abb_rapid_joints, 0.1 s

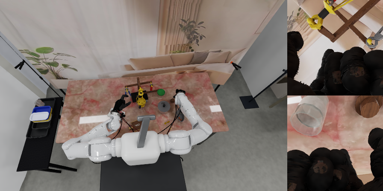R joints -64 -40 52 -81 -37 29 26, 546 -394 99, 23 35 -91, -77 64 5, 49, tips 0 -115 203, 0 -179 202, 8 -122 130, 21 -120 123, 32 -118 111. L joints 73 -32 -31 -122 -6 10 46, 428 73 307, 34 -94 5, 94 34 0, 48, tips -18 113 192, -15 175 195, -1 122 125, 9 123 120, 18 125 101. Camera -197 -17 1426, 50 -3 -86, -9 -100 -2
T_ROB_R: MoveAbsJ [-64.1,-39.8,51.5,-81.3,-36.7,28.6,25.8], vmax, fine, tool0;
T_ROB_R: g_MoveTo 48.8;
T_ROB_R: Set_thumb [0.4,-115.1,203.1];
T_ROB_R: Set_index [0.2,-179.4,202.0];
T_ROB_R: Set_middle [8.4,-121.7,129.5];
T_ROB_R: Set_ring [21.3,-120.3,123.2];
T_ROB_R: Set_little [31.5,-117.8,111.2];
T_ROB_L: MoveAbsJ [72.9,-31.9,-30.9,-121.7,-6.0,10.5,46.0], vmax, fine, tool0;
T_ROB_L: g_MoveTo 47.7;
T_ROB_L: Set_thumb [-17.6,112.8,191.8];
T_ROB_L: Set_index [-14.9,175.1,194.8];
T_ROB_L: Set_middle [-0.8,121.7,125.4];
T_ROB_L: Set_ring [8.8,122.9,119.8];
T_ROB_L: Set_little [17.8,124.8,100.5];

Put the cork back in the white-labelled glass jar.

T_ROB_R: MoveAbsJ [-61.6,-42.6,47.7,-80.8,-40.7,32.1,28.2], vmax, fine, tool0;
T_ROB_R: g_MoveTo 47.9;
T_ROB_R: Set_middle [8.2,-121.7,129.4];
T_ROB_L: g_MoveTo 50.0;
T_ROB_L: Set_thumb [-17.0,112.6,191.9];
T_ROB_L: Set_index [-14.5,174.4,194.6];
